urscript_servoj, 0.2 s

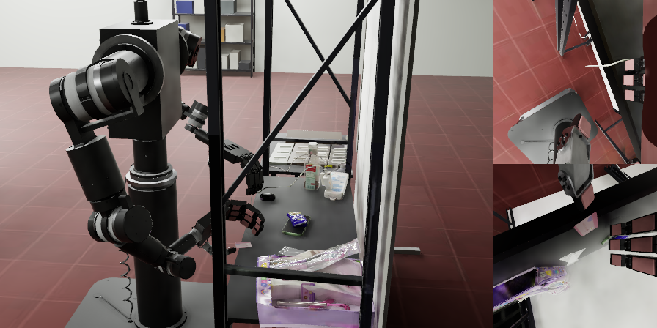R joints 108 -88 -152 -36 9 -57 -50, 322 -57 -1, 36 63 -69, 82 13 55, 80, tips -29 90 162, -4 173 196, -10 197 172, -8 216 144. L joints 110 46 105 103 29 11 113, 217 359 58, -7 -91 -40, -82 -18 55, 106, tips -31 -94 162, 30 -206 205, 22 -231 179, 21 -248 148. Camera 518 -1775 925, -10 93 -34, 99 10 0
servoj([1.8897, -1.5366, -2.6452, -0.6367, 0.1594, -1.0001, -0.8752]) # right
rq_move(80) # right
set_thumb([-0.029, 0.090, 0.162]) # right
set_index([-0.004, 0.173, 0.196]) # right
set_middle([-0.010, 0.197, 0.172]) # right
set_ring([-0.008, 0.216, 0.144]) # right
servoj([1.9261, 0.8085, 1.8323, 1.7983, 0.5128, 0.1999, 1.9687]) # left
rq_move(33) # left
set_thumb([-0.031, -0.094, 0.162]) # left
set_index([0.030, -0.206, 0.205]) # left
set_middle([0.022, -0.231, 0.179]) # left
set_ring([0.021, -0.248, 0.148]) # left

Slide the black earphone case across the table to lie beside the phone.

servoj([1.8808, -1.5485, -2.5553, -0.6201, 0.0450, -1.0079, -0.8243]) # right
set_index([-0.005, 0.172, 0.196]) # right
set_middle([-0.011, 0.196, 0.172]) # right
set_ring([-0.008, 0.216, 0.143]) # right
servoj([1.8755, 0.8062, 1.7776, 1.6220, 0.5037, 0.4919, 1.9832]) # left
rq_move(34) # left
set_thumb([-0.030, -0.094, 0.162]) # left
set_index([0.029, -0.206, 0.205]) # left
set_ring([0.021, -0.248, 0.147]) # left
